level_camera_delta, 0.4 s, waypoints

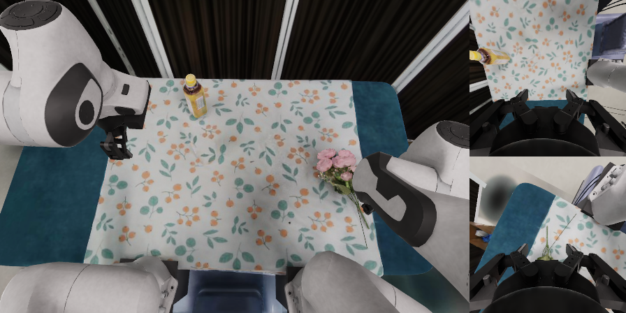R 400 714 139, 7 98 -17, -90 -1 -43, 85. L -243 552 264, 0 100 -2, -6 -2 -100, 85. Camera 860, 0 93 36, 100 0 0

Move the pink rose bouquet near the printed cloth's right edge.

R499497499501500500499
